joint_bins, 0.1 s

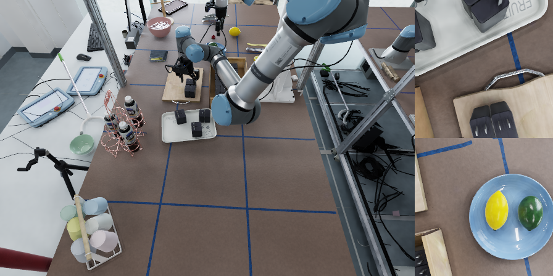R joints 38 -82 132 -102 115 75, 345 -319 202, 1 1 -100, -26 -97 -1, 87. L joints -40 -139 -85 -85 -117 -134, 528 102 128, 0 0 -100, 96 -28 0, 74. Camera 373 1117 1008, 2 -57 -82, -100 -4 0

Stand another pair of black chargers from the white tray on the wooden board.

128 128 128 128 128 128 255 124 137 125 124 126 157 236
